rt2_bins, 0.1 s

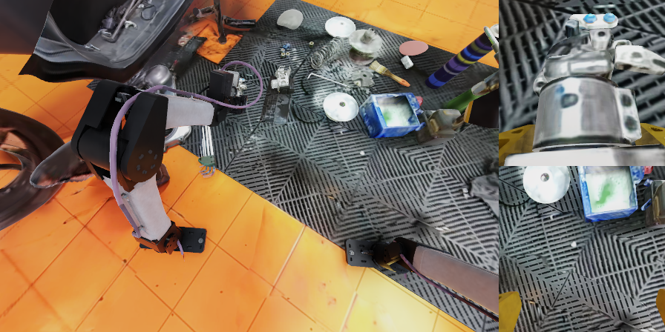R 275 -354 315, 44 2 -90, 2 -100 -2, 94. L 516 175 36, 75 -9 -66, -14 -99 -1, 66. Camera 75 63 574, 30 5 -95, 7 -100 -3

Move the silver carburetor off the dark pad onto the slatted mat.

0 128 128 128 128 128 128 0 127 128 126 129 129 128 167
